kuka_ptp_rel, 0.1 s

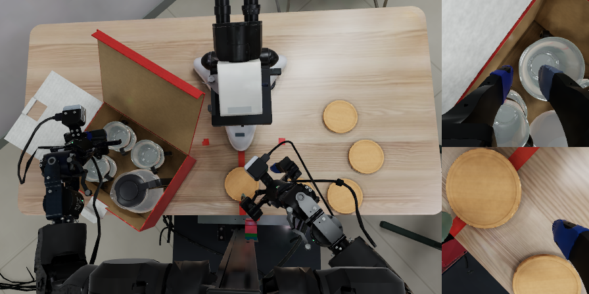R joints -8 28 -37 101 21 6 -44, 169 -41 56, 21 38 -90, 71 -69 -13, 99. L joints 0 -51 -3 81 -50 -1 51, 289 372 129, 48 5 -87, 10 -99 0, 26. Camera 143 -4 926, 14 7 -99, 1 -100 -7

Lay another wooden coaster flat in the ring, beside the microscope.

R: PTP_REL {A1 0.66, A2 -1.01, A3 -0.58, A4 -0.38, A5 -0.18, A6 -0.37, A7 -0.59}
R: GRIP(100.0)
L: GRIP(25.4)
